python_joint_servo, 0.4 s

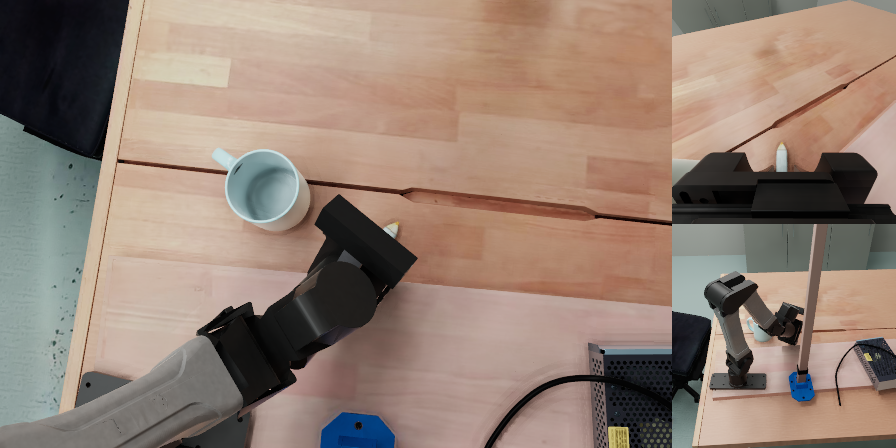R joints -47 82 20 21 -13 -13, 228 -200 15, 67 -37 -65, -48 -88 1, 31. Camera 190 -236 744, 9 12 -99, 19 -98 -10
arm.servo_j([-0.820, 1.436, 0.341, 0.368, -0.233, -0.222])
arm.gripper.move(0.031)

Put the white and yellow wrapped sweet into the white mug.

arm.servo_j([-0.809, 1.441, 0.341, 0.375, -0.223, -0.207])
